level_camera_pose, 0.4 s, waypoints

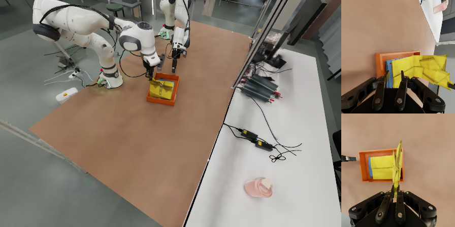R -108 637 754, 2 100 8, -18 9 -98, 12. L 61 765 1009, -12 73 -67, -15 -68 -72, 40. Camera 877, 4 81 58, 100 -5 0
R473659439502600508482509402012 L515691502488573433485432428040

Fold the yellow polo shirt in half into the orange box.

R478664461495595468479468408000 L535687536490585448468448421040
